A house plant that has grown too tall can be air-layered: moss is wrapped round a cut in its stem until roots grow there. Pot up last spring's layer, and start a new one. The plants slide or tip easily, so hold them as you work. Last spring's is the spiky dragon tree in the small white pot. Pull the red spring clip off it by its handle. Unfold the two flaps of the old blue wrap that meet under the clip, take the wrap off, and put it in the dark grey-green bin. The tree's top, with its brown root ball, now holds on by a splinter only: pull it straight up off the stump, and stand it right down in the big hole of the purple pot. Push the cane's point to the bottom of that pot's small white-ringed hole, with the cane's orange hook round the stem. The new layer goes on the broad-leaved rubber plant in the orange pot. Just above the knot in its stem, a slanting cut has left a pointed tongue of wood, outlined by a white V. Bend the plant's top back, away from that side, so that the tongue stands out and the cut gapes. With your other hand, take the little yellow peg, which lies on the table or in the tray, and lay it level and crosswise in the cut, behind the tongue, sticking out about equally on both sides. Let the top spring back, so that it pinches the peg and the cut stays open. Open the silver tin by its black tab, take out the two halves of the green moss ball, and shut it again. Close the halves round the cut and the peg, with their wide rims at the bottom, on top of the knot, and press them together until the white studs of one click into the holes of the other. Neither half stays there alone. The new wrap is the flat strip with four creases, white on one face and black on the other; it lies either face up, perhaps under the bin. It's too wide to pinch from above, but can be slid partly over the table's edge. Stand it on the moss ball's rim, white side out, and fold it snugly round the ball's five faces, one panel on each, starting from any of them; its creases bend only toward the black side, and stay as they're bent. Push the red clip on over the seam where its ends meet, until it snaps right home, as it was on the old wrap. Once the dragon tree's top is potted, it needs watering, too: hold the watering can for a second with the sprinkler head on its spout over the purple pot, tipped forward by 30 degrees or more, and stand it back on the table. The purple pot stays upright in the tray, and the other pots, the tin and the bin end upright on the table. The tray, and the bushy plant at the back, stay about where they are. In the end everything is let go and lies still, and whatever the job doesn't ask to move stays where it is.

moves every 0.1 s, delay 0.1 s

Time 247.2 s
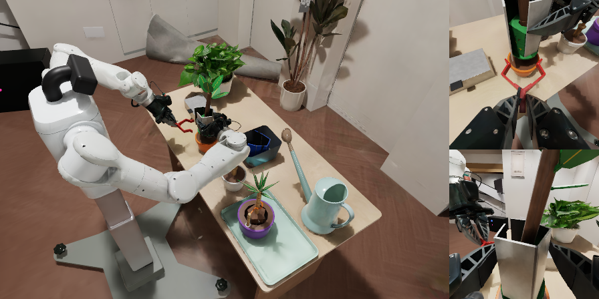C548 R476728504447513584584499554071e458705392 L443739503559580494497496400010e332673534

L503492501502502498492
L502492500502502498492
L502491500502501498492
L502491500503501498492
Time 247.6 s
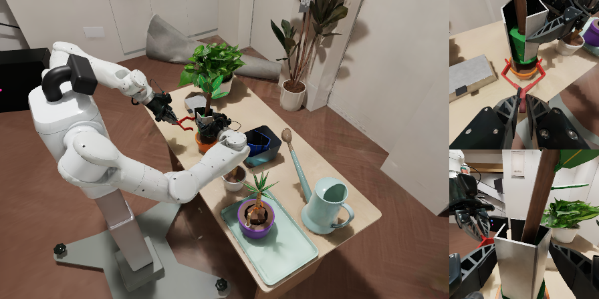C548 R476728504447513584584499554071e458704392 L443736503561579495495498400010e332672534

L502494500
L502497500
hold
hold
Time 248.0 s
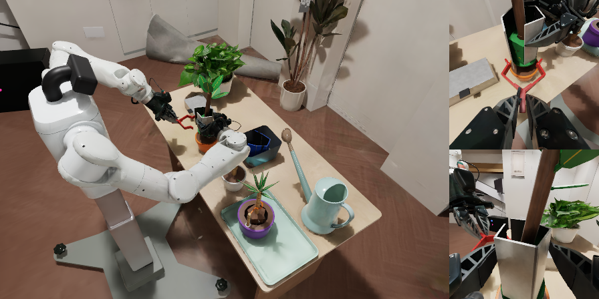C548 R476728504447513584584499554071e459704392 L444735503562579496494500400010e332672534

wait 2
L502499500
L504499500
L509500500500500501492
L512500500
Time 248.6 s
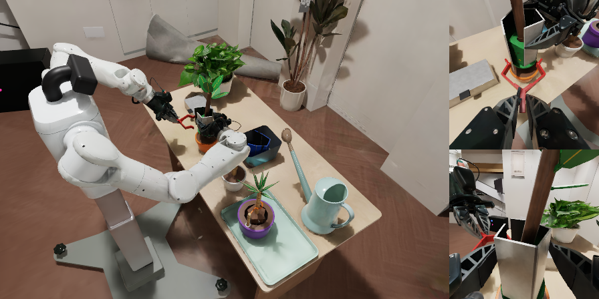C548 R476728504447513584584500554071e459704392 L446734503561579497493501400010e334675534

L515499499499500501492
L514500499e516512502
L515500498e516505504
L513501498
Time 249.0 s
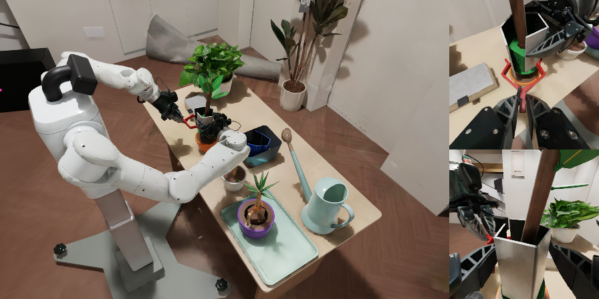C548 R476728504447513584584499554071e459704392 L452734504561579497494500400010e339683533

L512501497
L512500496
L514500498e515501504
L514500498e516497505
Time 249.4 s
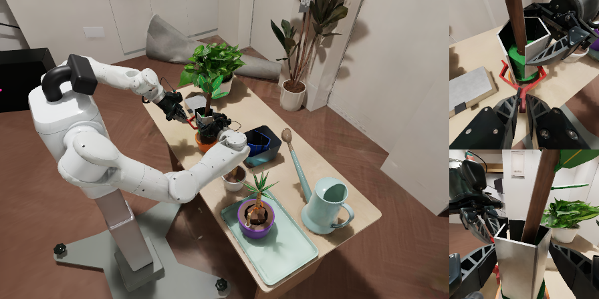C548 R476728504447513584584500554071e459704392 L457734502560580496493500400010e345686533

L512500500
L511500498
L509500498
L508500500e509492505
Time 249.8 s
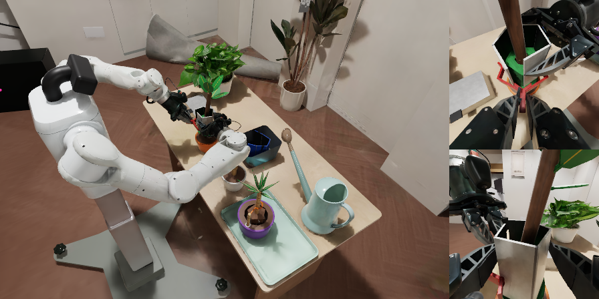C548 R476728504447513584584500554071e459704392 L460734502560580495493500400010e349687534

L508500502e509488507
L507500504
L506499503
L505499503
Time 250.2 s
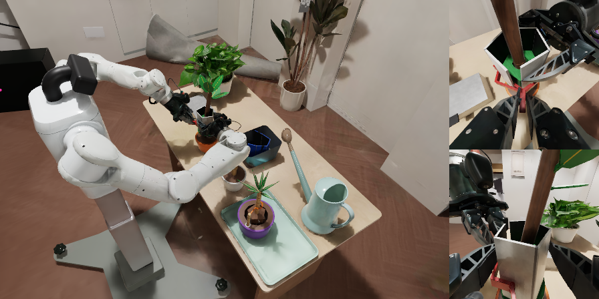C548 R476728504447513584585500553071e459704392 L463735501560580495493499400010e352685536

L506499503e506492504
L505499502e505491504
L502499503
L502499502
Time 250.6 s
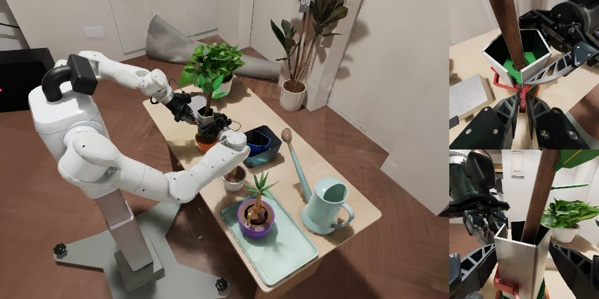C548 R477728504447513584585500553071e459704392 L464735501560580495493500400010e354683536

L502498502
L502498502
L502499502
L502499502
L501499502
L501499502
L502499502
L502499502
L501499502
L501499502
L497499502
L493499503
L491499503
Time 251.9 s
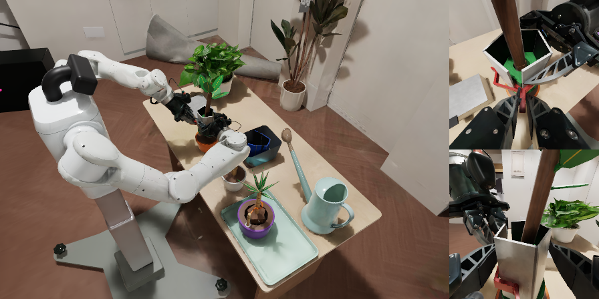C548 R476728504447513584585500553071e459704392 L463734502560580495493499400010e353682537

L494499502
L494500501e496488503
L492501500e494486504
L490501500
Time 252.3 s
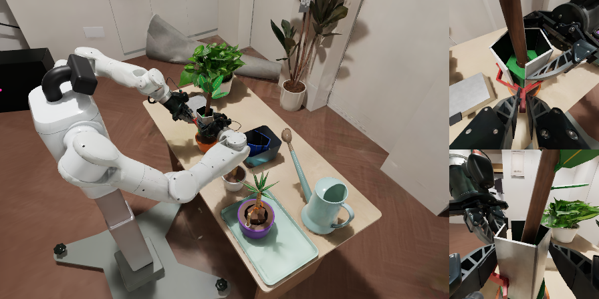C548 R476728504447514584584500554071e459704392 L462734503561579496494500400010e351679537

L490502499
L492502499
L494503498
L496503497
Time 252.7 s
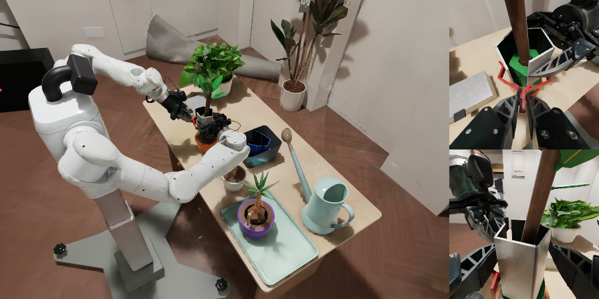C548 R476728504447514583584500554071e459704392 L460733504561579497494500400010e349677538

L496503496
L496503496
L497503496
L497503497
L498502498
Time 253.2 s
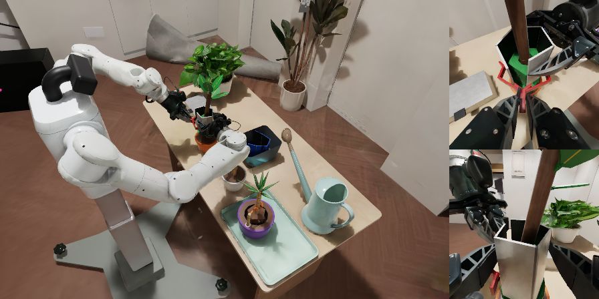C548 R476728504447514583584500554071e459704392 L459734503561579497494500400010e349677538

hold
L502499501
L502499501
L501499501
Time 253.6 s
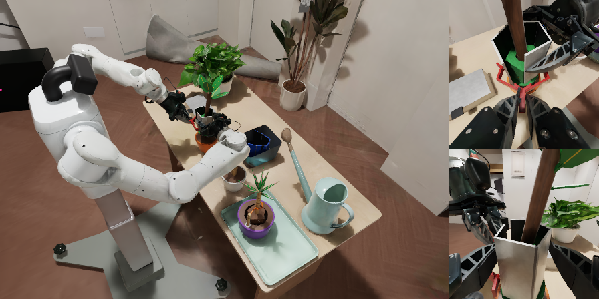C548 R476728504447513584584500554071e459704392 L458734503560580496493500400010e348676538

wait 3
L500499502
L499499502
L498499504
L498499506
L500499506
L502499507
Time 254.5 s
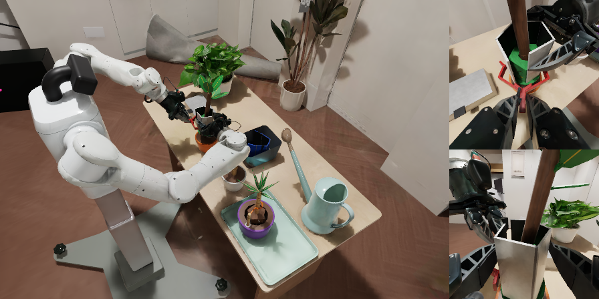C548 R476728504447513584584500554071e459704392 L458734504560580496493500400010e348676538

L505499505
L508499504
L509499499e510499502
L508499498e510498502
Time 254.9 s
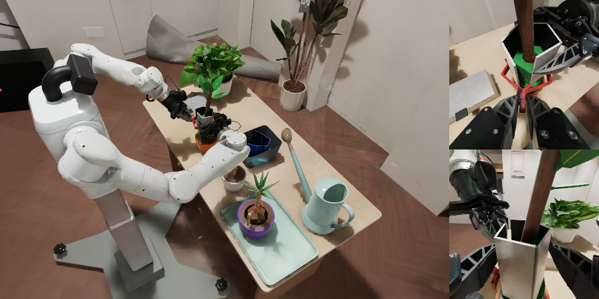C548 R476728504447513584584500554071e459704392 L460734505560580496493500400010e349676538

L507500498
L507500497
L504500499
L503500499
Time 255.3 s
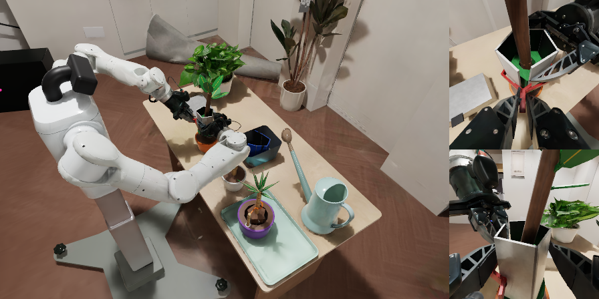C548 R476728504447513584584500554071e459704392 L463734504560580495493500400010e352677538

L504500498
L504500497
L504500498e506496502
L504500499e506494502
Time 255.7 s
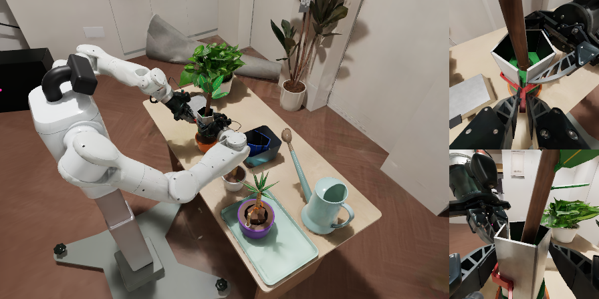C548 R476728504447513584585500553071e459704392 L464734503560580496493500400010e354677538

L503499500
L502499500
L502499500
L502499501
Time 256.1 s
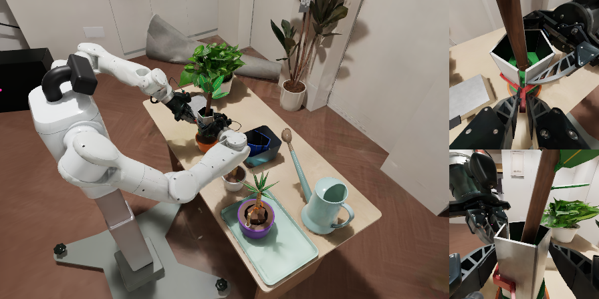C548 R477728504447514584585499553071e459704392 L464734503560580496493500400010e355676539

L502499501
L502499501
L502499501
L502499501
L502499501
L502499501
L502499501
L502499501
L502499501
L502499501
L501499500
L501500500
L501500500500500500514
L501500500500500500511
L500500500500500500508
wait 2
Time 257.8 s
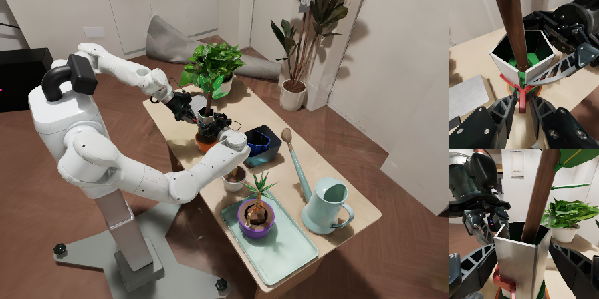C548 R477728504447514584585500553071e459704392 L464734502560580496493500400020e355676539

hold
R500500500500500500514 L500500500500500500511
R500500500500500500512 L500500500500500500511
R501500501500500500509 L500500500500500500506
R502498501
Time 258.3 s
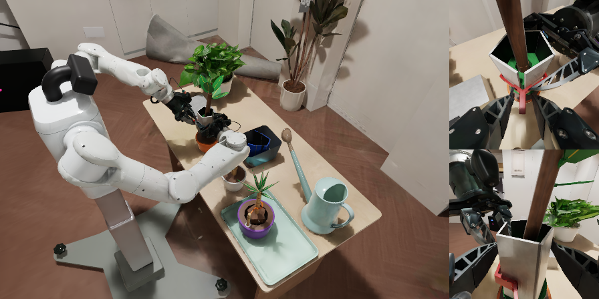C548 R476729504447514583584500554081e459704392 L464734502560580496493500400030e355676539

R502497501
R502497501
R504497497 L493491500
R506497494 L487483501
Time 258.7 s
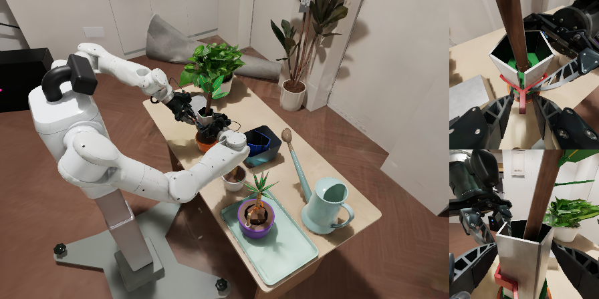C548 R476729504447514583584500554081e459704391 L463733502560580495493499400030e354675539

R510497486 L485478502
R513496481 L485478501
R515496478 L486479501
R513496480 L487481501
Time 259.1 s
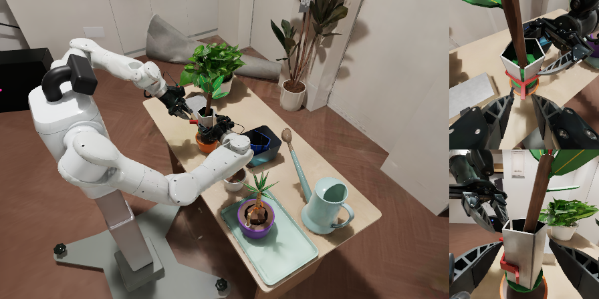C548 R480728498447514583584500554081e460704389 L458726503560580495493499400030e349671539

R510497486 L491486501
R508498489 L496493501
R507498490e506493492 L499498500
R508498490e506493491
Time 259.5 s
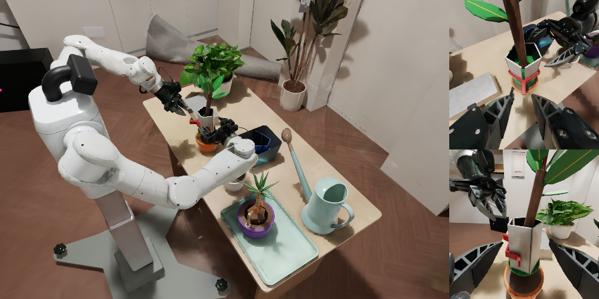C548 R483726493447513583584500554081e461703386 L455721503560580496493500400030e345667539

R507501491
R505499493 Le500494501
R503500496 Le500493501
R503499495
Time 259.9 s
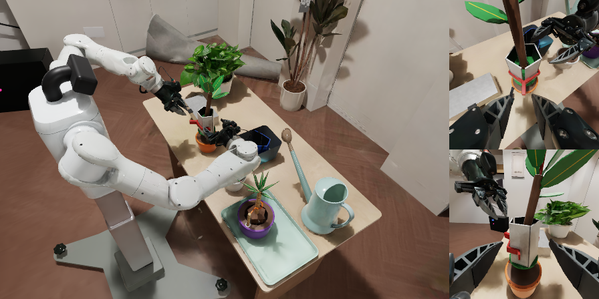C548 R486726490447514584584500554081e462701383 L455721503560580496493500400030e345667539

R504498494
R504498494
R503499497e504495496
R502500499e504495497
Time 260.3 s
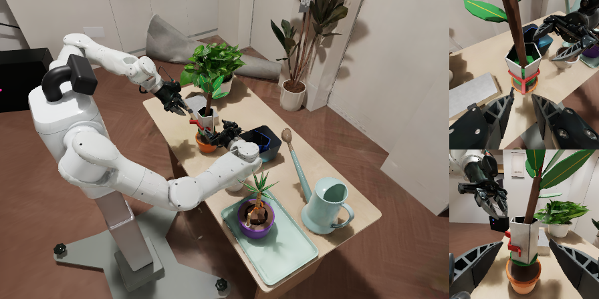C548 R487725488447513584584500554081e463700382 L455721503560580496493500400030e345666539

R501502499
hold
hold
hold
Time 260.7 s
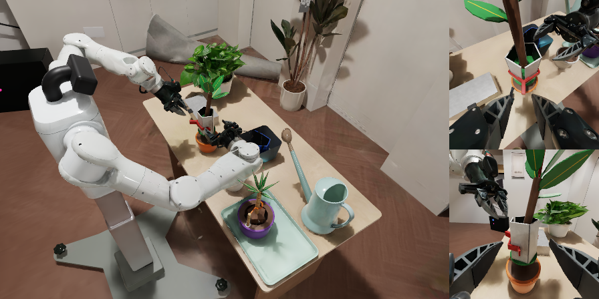C548 R487726487447514584584500554081e463699382 L455721503560580496493500400030e345666539

hold
hold
hold
hold
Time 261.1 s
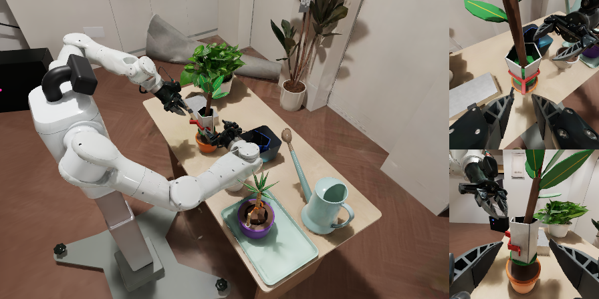C548 R487726487447514584584500554081e463699382 L455721503560580496493500400030e345666539

hold
hold
hold
hold
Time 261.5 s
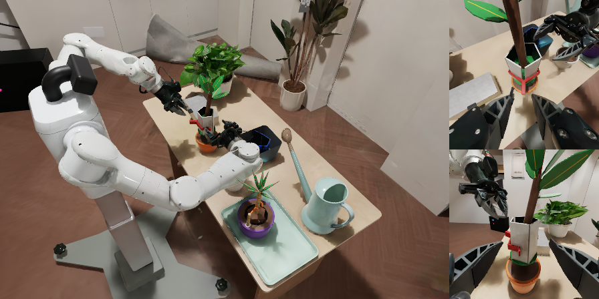C548 R487726487447514584584500554081e463699382 L455721503560580496493500400030e345666539

hold
hold
hold
hold
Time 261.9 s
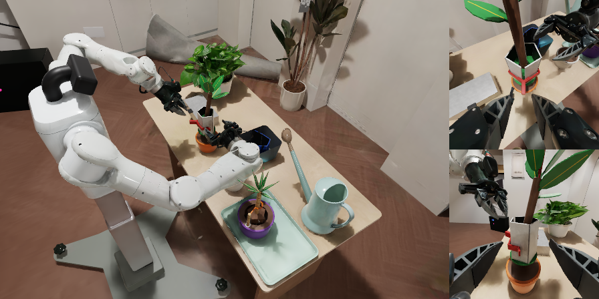C548 R487726487447514584584500554081e463699382 L455721503560580496493500400030e345666539

done
